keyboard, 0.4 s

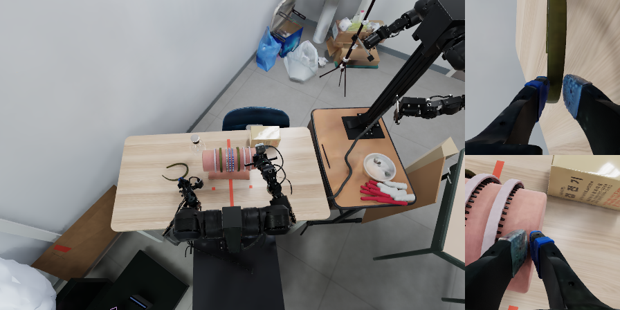R 119 1108 580, -19 62 77, 97 -1 24, 2. L -295 1250 500, -47 38 80, 20 93 -32, 12. Camera 1316, -1 89 46, 100 1 0

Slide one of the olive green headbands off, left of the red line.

R> x1 L> f6 z39
